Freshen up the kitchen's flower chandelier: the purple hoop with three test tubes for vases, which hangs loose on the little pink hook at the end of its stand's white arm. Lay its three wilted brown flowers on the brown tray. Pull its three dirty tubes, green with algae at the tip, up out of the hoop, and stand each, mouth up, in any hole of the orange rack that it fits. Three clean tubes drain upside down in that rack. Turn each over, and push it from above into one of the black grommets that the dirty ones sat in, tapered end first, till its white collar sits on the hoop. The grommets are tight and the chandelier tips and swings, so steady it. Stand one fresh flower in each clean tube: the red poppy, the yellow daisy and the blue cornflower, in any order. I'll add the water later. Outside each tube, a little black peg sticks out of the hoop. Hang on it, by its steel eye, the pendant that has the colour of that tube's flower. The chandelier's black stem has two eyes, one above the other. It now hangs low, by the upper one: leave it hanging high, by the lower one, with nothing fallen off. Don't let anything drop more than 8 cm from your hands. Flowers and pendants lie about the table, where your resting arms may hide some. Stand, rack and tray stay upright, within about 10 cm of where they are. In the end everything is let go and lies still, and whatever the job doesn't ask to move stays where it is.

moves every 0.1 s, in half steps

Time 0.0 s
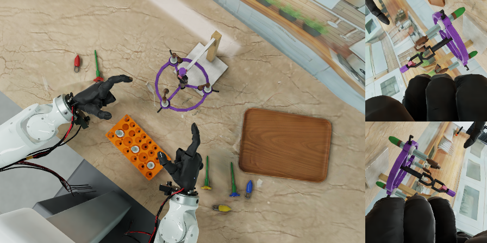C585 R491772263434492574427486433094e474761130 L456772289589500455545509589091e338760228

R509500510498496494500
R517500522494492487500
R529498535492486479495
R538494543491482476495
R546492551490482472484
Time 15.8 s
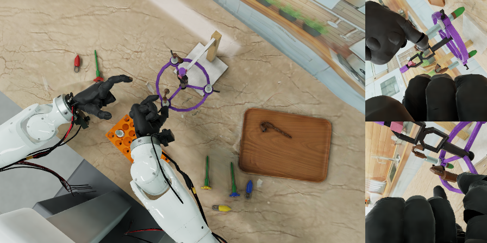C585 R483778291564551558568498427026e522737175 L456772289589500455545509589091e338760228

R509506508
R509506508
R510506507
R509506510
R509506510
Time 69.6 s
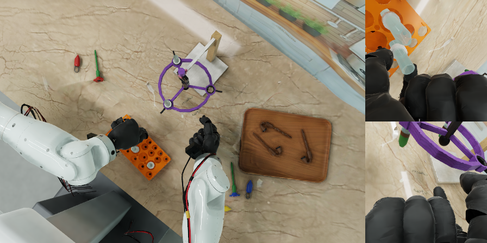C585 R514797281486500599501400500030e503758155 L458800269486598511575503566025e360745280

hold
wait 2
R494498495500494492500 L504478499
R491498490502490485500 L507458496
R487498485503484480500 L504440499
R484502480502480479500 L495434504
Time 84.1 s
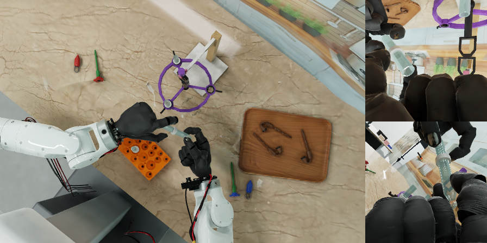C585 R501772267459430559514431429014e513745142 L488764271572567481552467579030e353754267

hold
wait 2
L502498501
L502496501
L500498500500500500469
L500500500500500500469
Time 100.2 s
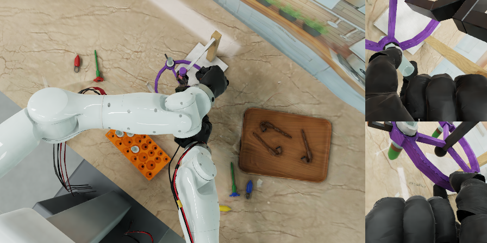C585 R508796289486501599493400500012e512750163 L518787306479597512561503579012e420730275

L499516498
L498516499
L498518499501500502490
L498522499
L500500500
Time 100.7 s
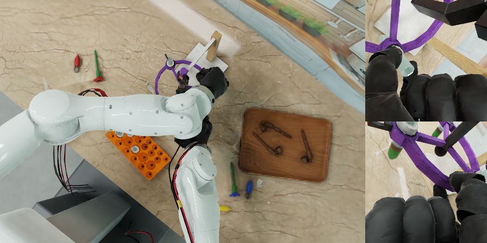C585 R508796289486502599493400501012e512750163 L519789306478597513561503579012e421731274

L500500500
hold
hold
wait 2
L500502500500500500519
L500502500500500500519
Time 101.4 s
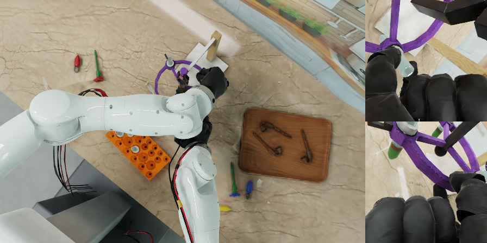C585 R508796289486502599493400501012e512750163 L519789306478597513561504579019e421731273

L500500500499500498512
hold
hold
hold
hold
L503482497
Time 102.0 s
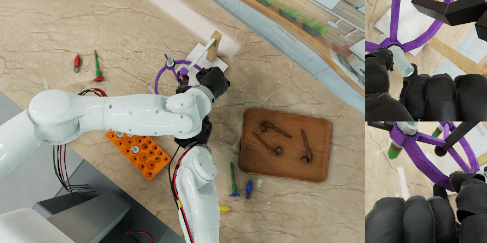C585 R508796289486501599493400501012e512750163 L519789306478597513561503579026e421731274

L509464495
L510446485499500496500
L506440471498500494500
L491454455495498489500
L476468445494496485500
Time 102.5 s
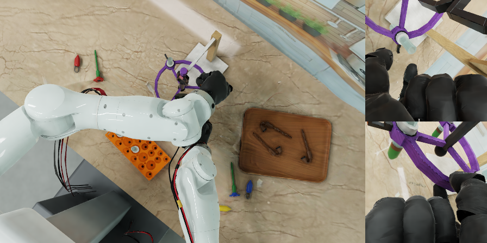C585 R508796289486501599493400501012e512750163 L518777298484598509560502580026e418730277

L472482448492498488500
L461490451490498488500
L447492455487496485500
L447498461487498485500
L439498478487500485506
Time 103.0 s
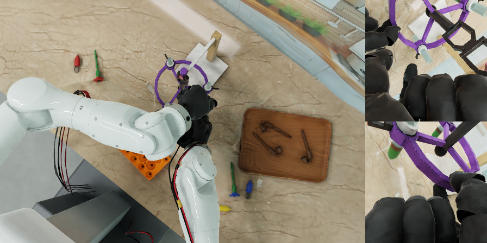C585 R508796289486501599493400501012e512750163 L508774287497600499559502581027e404736282

L429500491485500484506
L434502501485498485500
L439506512488498487500
L447504518490500486500
L450508521491500490500
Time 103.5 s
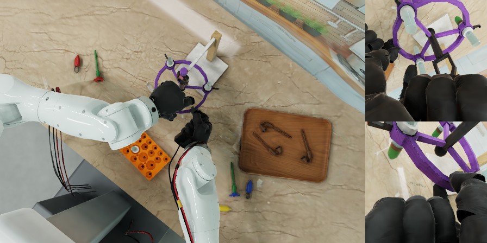C585 R508796289486501599493400501012e512750163 L493774288511599487559504581031e384742285

L459508516493500492500
L472506512496500493500e458514491
L481512507496500495500
L488518503
L490518503498500499500
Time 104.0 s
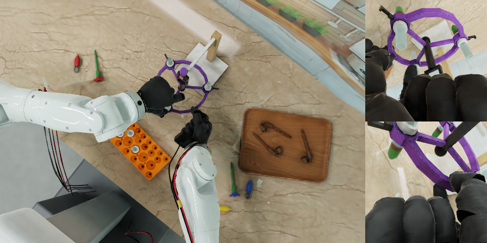C585 R508796289486501599493400501012e512750163 L488777290516597484559503580031e374745283

L492516502497502497500
L491516505
L490516503498500499500
L492514502497500497500
L494510502
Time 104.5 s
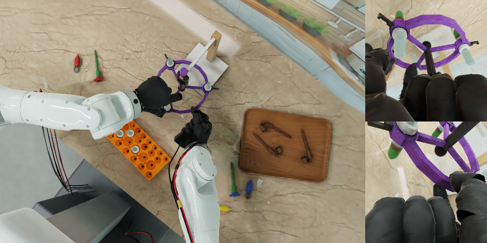C585 R508796289486501599493400501012e512750163 L486780290519596482560503580031e370746282

L496506501
hold
hold
L502512499
L502522499499500502500
L501526498
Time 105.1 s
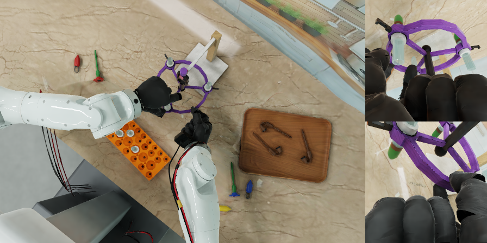C585 R508796289486501599493400501012e512750163 L486783291519596481560504580031e370747281

L503516497
L503514495
L503514495
L503516495
L503516495
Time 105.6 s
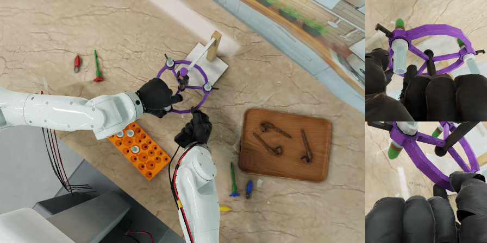C585 R508796289486501599493400501012e512750163 L487786290518596481560504580031e371748280

L503516495
L501510498
L501504498
hold
hold
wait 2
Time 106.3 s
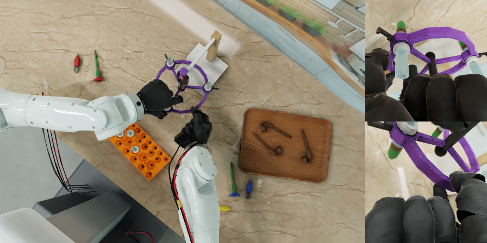C585 R508796289486501599493400501012e512750163 L487788290518596481560505580031e371748280

L500500500501500502468
L500500500501500502468
L501500502500500500490
L501500502500500500490
L501500502500500500490
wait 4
R499504498
R501508496
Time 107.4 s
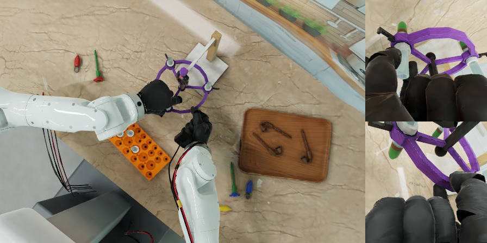C585 R508796289486501599493400500012e512750163 L487788290517597481560505580013e371748280

R501506496
R501506496
R501506498
R501506498
R501506498
R501506498
R501506498
R501506498
R501504498
R501504498
R501504498
R501504498
R501504498
R501504498
R501504498
R501504498
R501504498 L500494500
R501502498 L500488500
R501502498 L500482500
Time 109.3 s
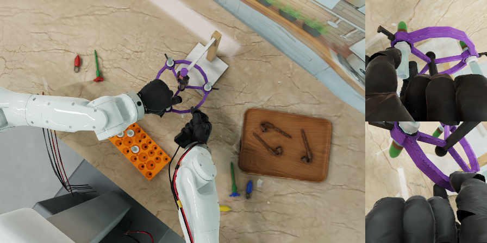C585 R508796289486501599494400500012e512751162 L487787290517597481560505580013e371748280

R501502498 L501482502
R503502497 L502484501
R503502497 L502484501
R503502497 L502484501
R503502497 L502482501
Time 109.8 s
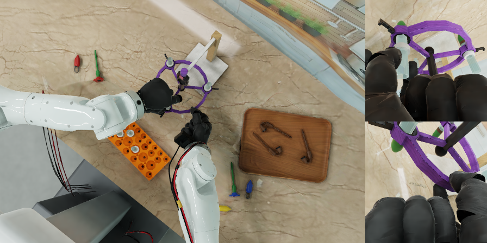C585 R508796289486501599493400500012e512751162 L487783290517597481560505580013e372747281

L500484500
L500484500
L502484499
L502482501
L502484501
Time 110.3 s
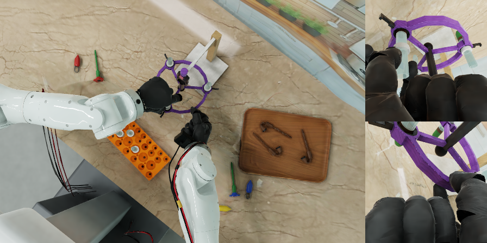C585 R508796289486501599493400500012e512751162 L487780290517597481560505580012e372746282

L502482501
L502482499
L502482499
L502484499
L502484499
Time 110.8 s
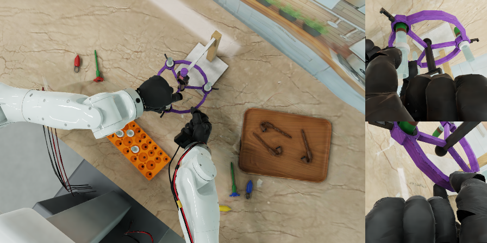C585 R508796289486501599493400500012e512751162 L488777290517597481560505580012e373745283

L502482499
L500484500
L499490498
L499490498
L499488498
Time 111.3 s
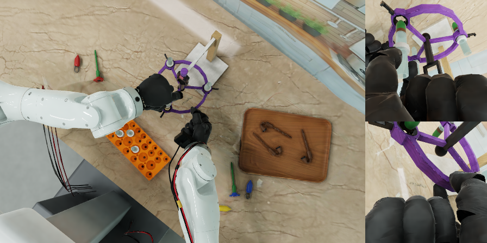C585 R508796289486501599493400500012e512751162 L488773290518597481560505580012e373744284

L499486498
L499490498
L499496498
hold
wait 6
R502502499500500500523
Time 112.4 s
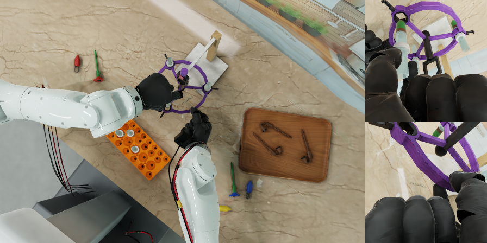C585 R508796289486501599493400500013e512751162 L488771290518597481560505580012e374743284

R502502499500500500523
R502502499500500500515
R501494502
R501494502
R499494502
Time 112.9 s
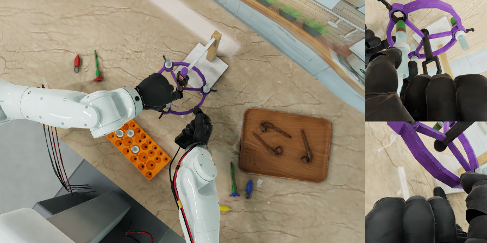C585 R508798288486502599493400501030e512750161 L488771290518597481560505580012e374743285

R499492502
R501492483 L499478496
R505492461 L498456494
R515490446 L492460471503506495491
R522490439 L482478447505512494491
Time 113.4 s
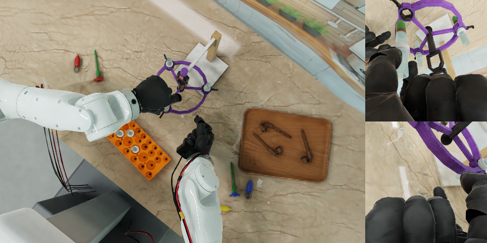C585 R510798279485502599493400501030e514748154 L486765286518596481562504578012e373742285

R520490455 L482496451501510498491
R527492469 L482510451501510498491
R535488475 L478522446503510497491
R538490474 L476528440502512499491
R523492487 L478526440502512499491
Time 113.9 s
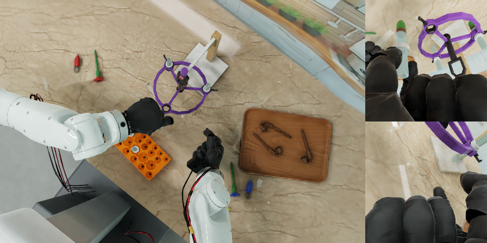C585 R517798271486502599493400501030e516743146 L481769272518597481570501572012e367744283

R508492498 L478526438501512498491
R499490504 L478526440501510498491
R499490504 L478532446501510498491
R500490506 L482534453501510498491
R500490506 L484534461500506500491
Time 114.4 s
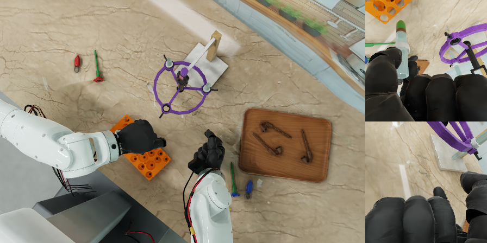C585 R518798270486502599493400501030e517743146 L477776258519596481576498565012e362747280

R500490506 L489526468500506500491
R500490506 L493514481
R500490506 L496516493e492510488
R499492504 L499518498e492512488
R499492502 L499520498
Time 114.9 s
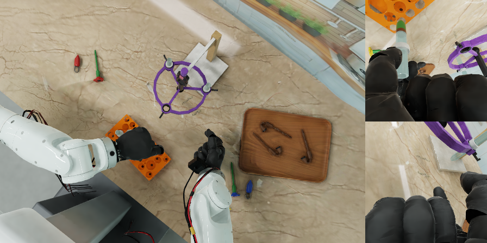C585 R518797271486502599493400501031e517743146 L475781254518596480577498564012e360749277

R501494502 L499516498
L499516498
L499516498502502499491
L499514498
L500512500
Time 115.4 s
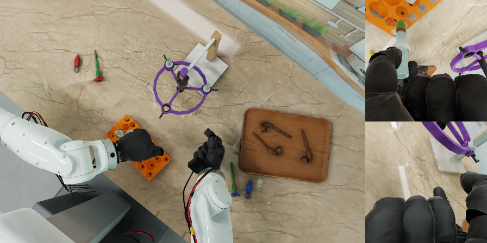C585 R518797271486501599493400500031e517743146 L475784254518596481578498563012e359750276

L501506502
hold
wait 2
L498506501
L496512501
L494516502
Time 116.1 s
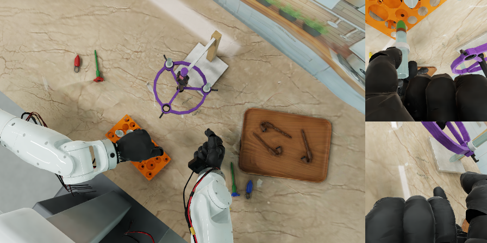C585 R518797271486501599493400500031e517743146 L475786254519596481578498563012e358750275

L495512504
L495512504
L496514501
L496516501
L496512501
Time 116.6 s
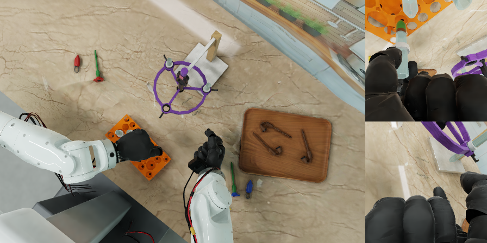C585 R518797271486501599493400500031e517743146 L474789254519596481578497563012e357750275

L498512501
L500514500
L500516500
L500512500
L500512500
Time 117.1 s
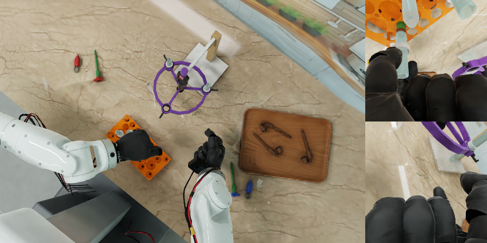C585 R518797271486501599493400500031e517743146 L473792254518596481578498563012e357750274

L500514500
L500516500
L500512500
L500512500
L502512499
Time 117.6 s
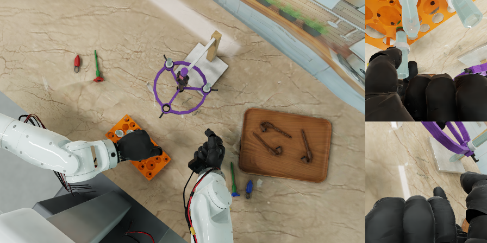C585 R518797271486501599493400500031e517743146 L473795254518596481578498563012e356751273

L502514499
L502512499
L500512500
L500514500
L500516500
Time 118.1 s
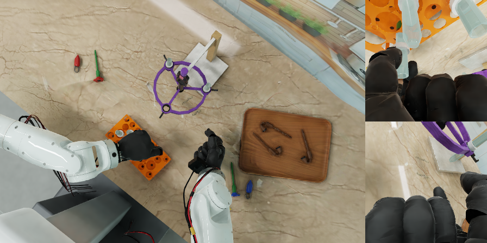C585 R518797271486501599493400500031e517743146 L474799254519596481578498563012e356752272

L500512500
L500506500
hold
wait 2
L500502500501500502519
L500502500501500502519
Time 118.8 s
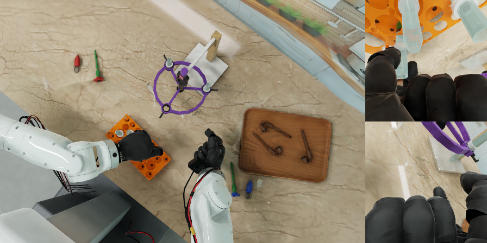C585 R518797271486501599493400500031e517743146 L474800254518597481578498563019e356752272

L500500500498500501512
L500498500
L501496502
hold
hold
L498478507
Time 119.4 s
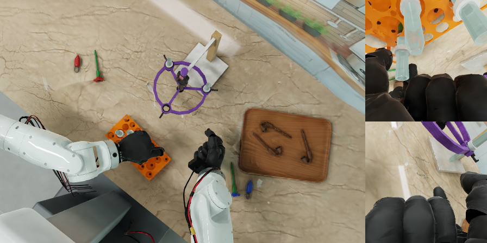C585 R518797271486501599493400500031e517743146 L473800254518596480578499563026e356752272

L495458510
L488444516499492498500
L481442520499486496500
L475458522494478495500
L471476523493470496500
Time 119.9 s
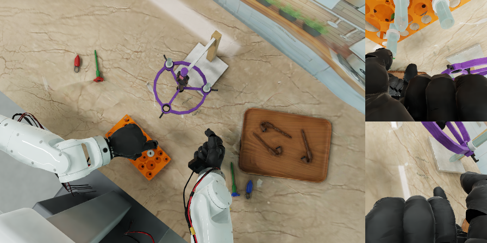C585 R518797271486501599493400500031e517743146 L469789258522595480569499573026e352749273

L468486526489468497500
L470486527486468496500
L459488537487472491500e448500463
L447490540488476489500e424490453
L451498531490482493500
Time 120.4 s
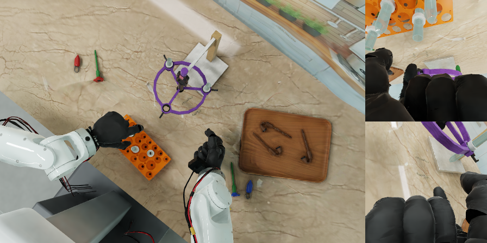C585 R518797271486501599493400500031e517743146 L459785267535591477549504587026e341747267

L450506523496488493500
L448510521500488492500
L444516516499490496500e441474461
L455512511499492496500e453480461
L469510507499494496500
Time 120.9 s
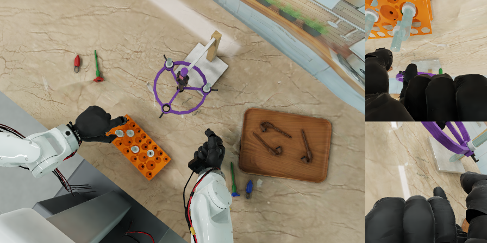C585 R518797271486501599493400500031e517743146 L449787271543588479541501591026e328742260

L480516502499496498500
L486518502501496498500
L490518501
L492516500499496498500e492508471
L492514502e491510467
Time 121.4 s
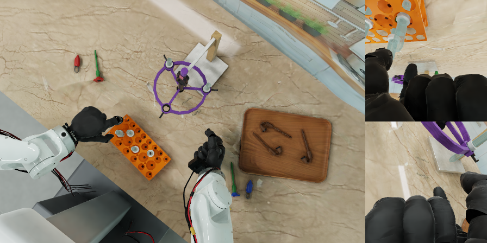C585 R518797271486501599493400500031e517743146 L446790272545587481539500592026e325741256

L492516500498496499500
L492514502499496498500
L496508501
L498504501
hold
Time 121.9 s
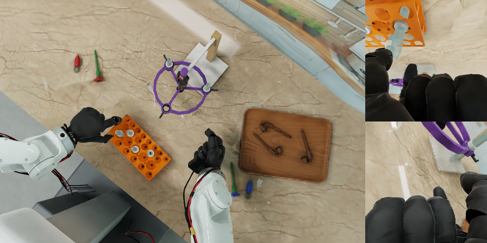C585 R518797271486501599493400500031e517743146 L445793272546587481537500593026e324742252

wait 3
L507512496
L512520492
L514520492
L511512495
L510510497e507516479
